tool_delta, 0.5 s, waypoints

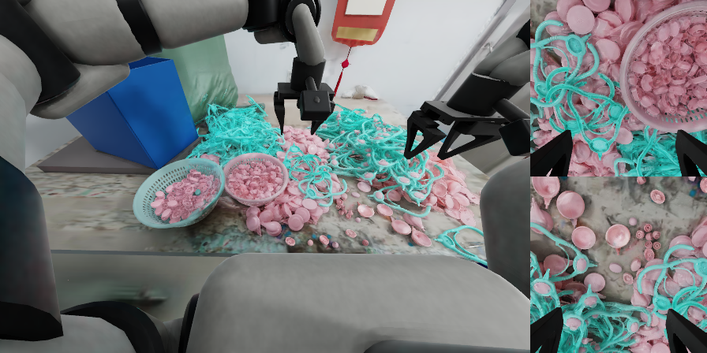R 330 192 256, 0 100 0, -100 0 0, 68. L 78 188 339, 0 100 0, -100 0 0, 69. Base. Camera 452, 1 72 70, 100 -1 0

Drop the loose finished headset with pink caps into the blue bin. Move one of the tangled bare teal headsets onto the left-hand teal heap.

R500500500500500500502 L500500500500500500501 B525504500
